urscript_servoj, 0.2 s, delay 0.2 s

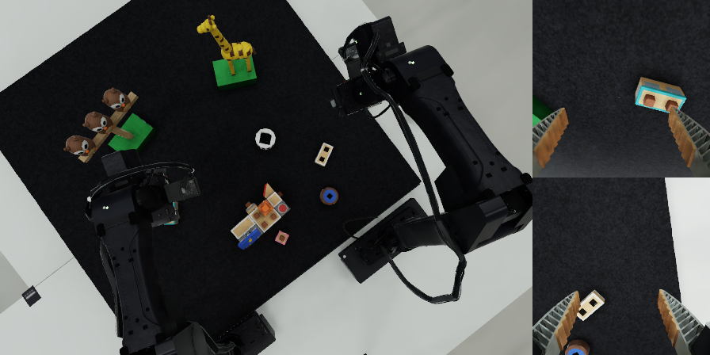R joints -11 102 88 -65 -2 0, 369 -342 171, 19 0 -98, -21 -98 -4, 67. L joints -13 124 112 -71 -1 94, 436 162 124, 11 0 -99, -95 31 -10, 83. Camera 294 -49 833, 5 -3 -100, -57 -82 0
servoj([-0.1932, 1.7822, 1.5431, -1.1324, -0.0303, 0.0006]) # right
rq_move(67) # right
servoj([-0.2251, 2.1614, 1.9496, -1.2414, -0.0201, 1.6445]) # left
rq_move(21) # left

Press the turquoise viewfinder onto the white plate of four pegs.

rq_move(69) # right
servoj([-0.1278, 2.1002, 1.8014, -1.2240, 0.0151, 1.9632]) # left
rq_move(19) # left
